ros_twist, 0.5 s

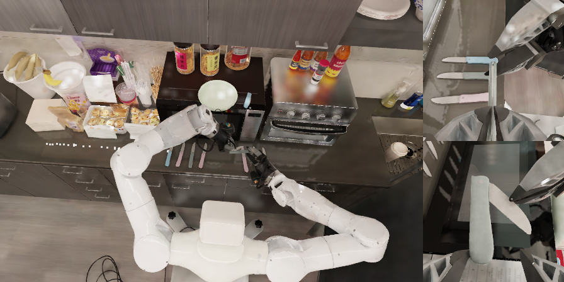R 463 -107 201, 76 64 -12, 10 6 99, 43. L 463 -45 219, -2 -65 -76, -99 -8 10, 1. Camera -84 34 1216, 50 3 -87, 10 -100 2

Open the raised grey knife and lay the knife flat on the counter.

right_twist: {linear: {x: -0.003, y: 0.008, z: -0.035}, angular: {x: 0.13, y: 0.00, z: -0.02}}
right_gripper: {position: 0.000}
left_twist: {linear: {x: -0.001, y: 0.027, z: 0.005}, angular: {x: -0.67, y: -0.05, z: 0.07}}
left_gripper: {position: 0.000}
